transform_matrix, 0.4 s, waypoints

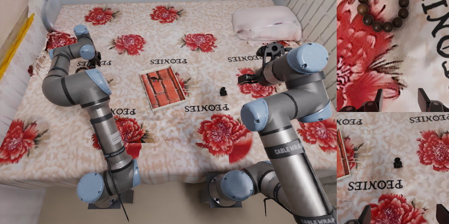R 375 -373 417, 46 -3 -89, -2 -100 2, 88. L 799 476 67, 4 7 -100, 95 -31 1, 51. Camera -85 -23 999, 49 0 -87, -1 -100 -1
right matrix: 0.886 -0.018 0.463 0.375 -0.006 -1.000 -0.026 -0.373 0.463 0.020 -0.886 0.417; gripper: 0.088
left matrix: 0.312 0.949 0.036 0.799 0.947 -0.314 0.065 0.476 0.073 0.014 -0.997 0.067; gripper: 0.051

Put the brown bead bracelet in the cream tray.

left matrix: 0.319 0.947 0.029 0.775 0.944 -0.320 0.079 0.607 0.084 0.002 -0.996 0.058; gripper: 0.052
